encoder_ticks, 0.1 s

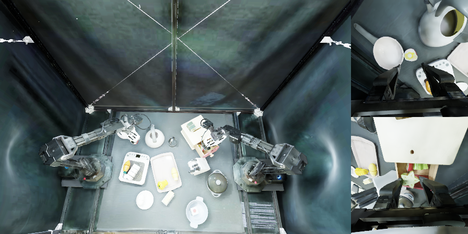R joints -40 -12 40 19 54 10, 139 -208 105, -8 28 -96, 50 -82 -28, 44. L joints 40 -9 38 2 56 -15, 192 259 90, 8 -5 -100, -59 -81 -1, 60. Camera -219 -10 1237, 44 0 -90, 2 -100 1
1591,1906,2500,2259,2661,2157,44,2508,1945,2478,2076,2681,1876,60

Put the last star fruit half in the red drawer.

1594,1932,2517,2274,2637,2146,0,2510,1947,2468,2078,2685,1877,61
